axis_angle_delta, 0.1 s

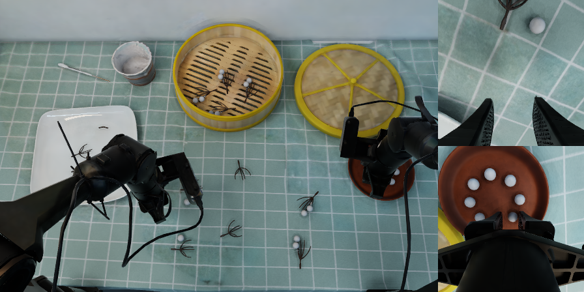R 275 -297 25, 1 0 -100, -97 25 -1, 23. L 214 159 61, 1 1 -100, -92 -40 -1, 30. Camera -1 0 855, 38 3 -92, 1 -100 -3

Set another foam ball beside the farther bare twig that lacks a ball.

right position: -0.2 0.0 -0.5; rotation: -0.41 0.81 0.42 0.4; gripper: 2.3
left position: 3.2 6.5 0.4; gripper: 3.6
